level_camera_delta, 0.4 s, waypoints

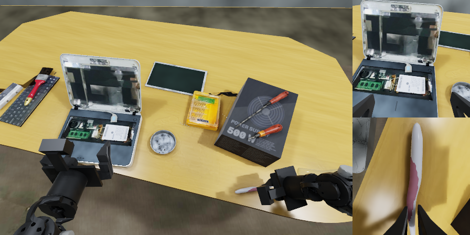R 288 604 95, -29 95 14, -19 -20 96, 12. L -205 436 163, 1 39 92, 100 -4 1, 89. Camera 627, 1 87 49, 100 -2 0

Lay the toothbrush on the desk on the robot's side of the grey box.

R498504500499499500488 L500501500500500500500
